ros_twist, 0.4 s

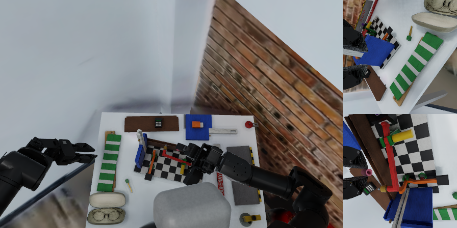R 409 -7 137, 40 44 -80, 28 78 56, 13. L 351 350 225, 20 -56 -80, 85 51 -15, 24. Camera 75 47 1248, 41 -1 -91, 1 -100 2

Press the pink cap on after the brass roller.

right_twist: {linear: {x: 0.066, y: 0.055, z: -0.008}, angular: {x: -0.27, y: -0.39, z: -0.08}}
right_gripper: {position: 0.000}
left_twist: {linear: {x: 0.000, y: 0.000, z: 0.000}, angular: {x: 0.00, y: 0.00, z: 0.00}}
left_gripper: {position: 0.025}
